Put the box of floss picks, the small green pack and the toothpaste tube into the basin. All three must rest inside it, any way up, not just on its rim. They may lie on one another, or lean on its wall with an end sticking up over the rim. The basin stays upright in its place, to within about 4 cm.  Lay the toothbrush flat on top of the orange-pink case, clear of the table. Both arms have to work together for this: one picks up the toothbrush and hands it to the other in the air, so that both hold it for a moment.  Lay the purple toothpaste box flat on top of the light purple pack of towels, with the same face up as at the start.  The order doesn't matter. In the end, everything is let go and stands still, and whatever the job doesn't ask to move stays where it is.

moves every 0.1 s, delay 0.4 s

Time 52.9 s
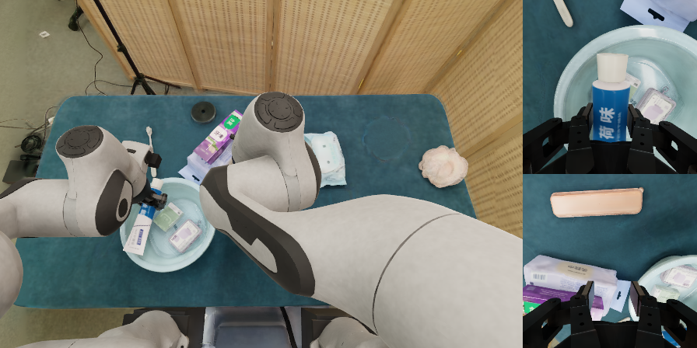C568 R486661315476596515451502413042e548544217 L428682301498600497598502479037e428544214

R501491481503513507500 L508528507500498497490
R500492484503510506500 L507523508500498497490
R498494488501506504500 L507521508500498498490
R497495491500503503500 L506519508
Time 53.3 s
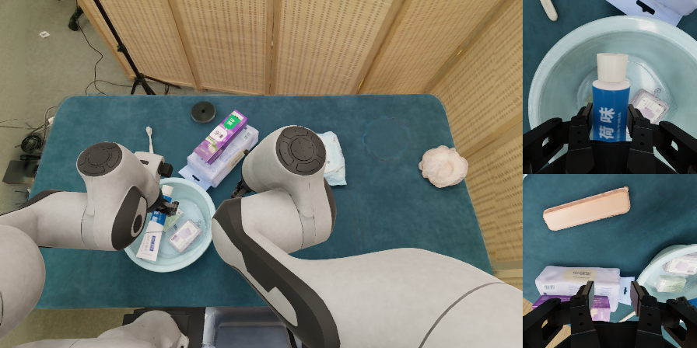C568 R488659309473593524436502423042e552544208 L431688298498600499598502480037e429544217

R496495494500501503500 L506518508
R495496496 L506518508
R495496496e496501492 L505519508
R496496496e496501492 L504519508
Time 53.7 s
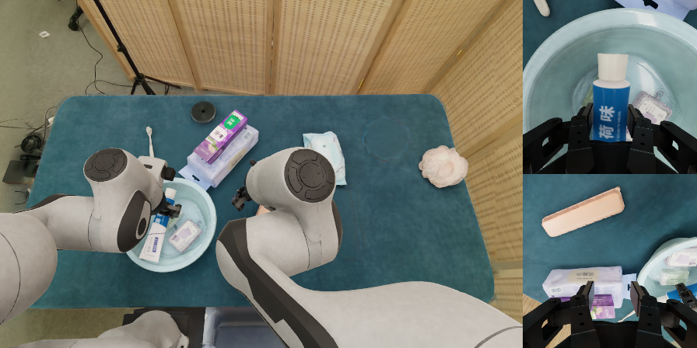C568 R489659306473592529431502428042e554544203 L431692298498600499598502480037e429544223

R498497497 L504516508
R502498500 L503513508
R504499500 L503510509
R503500500 L503508509501499498517
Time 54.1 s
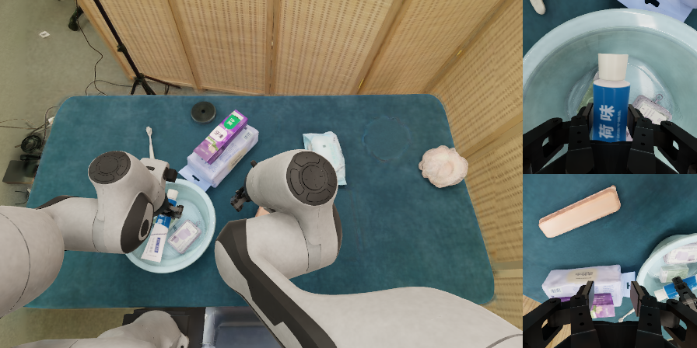C568 R488658305471591529429499429042e554544202 L432695298498600499598501481036e429544227

L502508510501499499517
L502508510501499499517
L502507508500499499511
L502507505
